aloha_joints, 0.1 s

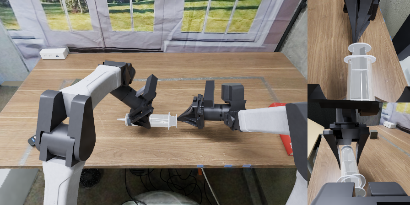R joints 5 107 56 18 -63 -31, 407 -77 85, 30 92 -24, 95 -31 1, 0. L joints -15 131 114 -69 46 82, 415 39 70, -15 -71 -69, -98 18 3, 44. Camera -23 35 627, 69 -2 -72, -4 -100 -1
[-0.268, 2.295, 1.988, -1.196, 0.807, 1.435, 0.60, 0.079, 1.867, 0.972, 0.315, -1.108, -0.539, 0.00]

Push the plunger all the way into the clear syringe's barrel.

[-0.268, 2.295, 1.988, -1.193, 0.802, 1.435, 0.00, 0.115, 1.869, 0.950, 0.374, -1.086, -0.476, 0.00]
